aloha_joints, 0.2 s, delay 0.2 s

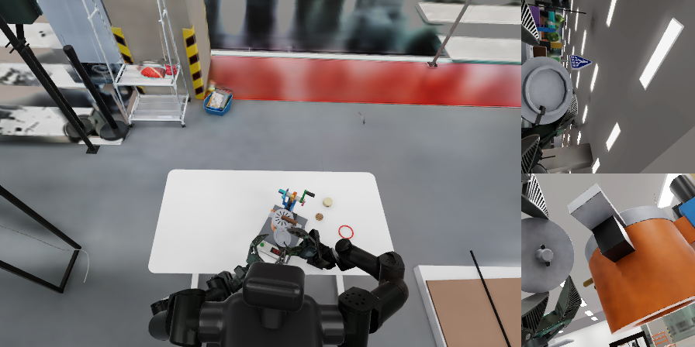R joints -50 -50 90 -78 -140 53 64, 363 -53 243, 22 87 44, -32 49 -81, 84. L joints -9 32 -62 -90 12 -50 14, 351 -55 233, 61 -67 41, -73 -68 -2, 96. Camera -109 45 1399, 56 -1 -83, 2 -100 2
[-0.154, 0.564, -1.085, -1.579, 0.205, -0.871, 0.248, 1.00, -0.879, -0.872, 1.569, -1.368, -2.447, 0.920, 1.109, 0.87]

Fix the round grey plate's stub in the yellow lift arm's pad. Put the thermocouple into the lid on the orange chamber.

[-0.180, 0.542, -1.088, -1.586, 0.219, -0.837, 0.238, 1.00, -0.879, -0.871, 1.569, -1.368, -2.447, 0.920, 1.109, 0.44]
